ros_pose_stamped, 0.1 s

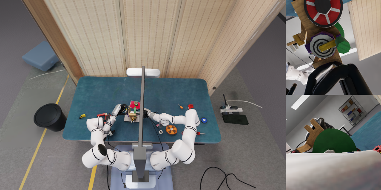R 412 44 139, 20 97 16, 73 -4 -68, 85, tips -31 76 139, -41 147 148, -35 73 84, -48 74 69, -61 80 56. L 415 100 193, -3 -99 13, 94 1 34, 0, tips 21 96 104, 51 104 132, 44 73 82, 57 75 69, 70 80 55. Camera -156 -2 1303, 54 -1 -84, -1 -100 1
right_pose: {position: {x: 0.4122, y: 0.0436, z: 0.1394}, orientation: {x: -0.618, y: -0.195, z: -0.368, w: 0.667}}
right_gripper: {position: 0.0848}
right_thumb: {thumb_x: -0.0310, thumb_y: 0.0762, thumb_z: 0.1387}
right_index: {index_x: -0.0408, index_y: 0.1473, index_z: 0.1481}
right_middle: {middle_x: -0.0349, middle_y: 0.0735, middle_z: 0.0839}
right_ring: {ring_x: -0.0476, ring_y: 0.0744, ring_z: 0.0691}
right_little: {little_x: -0.0615, little_y: 0.0805, little_z: 0.0558}
left_pose: {position: {x: 0.4145, y: 0.1004, z: 0.1928}, orientation: {x: 0.548, y: 0.369, z: -0.439, w: 0.609}}
left_gripper: {position: 0.0000}
left_thumb: {thumb_x: 0.0215, thumb_y: 0.0959, thumb_z: 0.1042}
left_index: {index_x: 0.0509, index_y: 0.1043, index_z: 0.1315}
left_middle: {middle_x: 0.0444, middle_y: 0.0732, middle_z: 0.0823}
left_ring: {ring_x: 0.0573, ring_y: 0.0751, ring_z: 0.0686}
left_little: {little_x: 0.0699, little_y: 0.0804, little_z: 0.0545}

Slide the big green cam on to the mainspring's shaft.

right_pose: {position: {x: 0.4123, y: 0.0498, z: 0.1386}, orientation: {x: -0.619, y: -0.194, z: -0.368, w: 0.666}}
right_gripper: {position: 0.0402}
right_thumb: {thumb_x: -0.0310, thumb_y: 0.0760, thumb_z: 0.1388}
right_index: {index_x: -0.0408, index_y: 0.1470, index_z: 0.1481}
left_pose: {position: {x: 0.4146, y: 0.1003, z: 0.1929}, orientation: {x: 0.548, y: 0.368, z: -0.440, w: 0.609}}
left_thumb: {thumb_x: 0.0219, thumb_y: 0.0957, thumb_z: 0.1050}
left_index: {index_x: 0.0510, index_y: 0.1046, index_z: 0.1317}
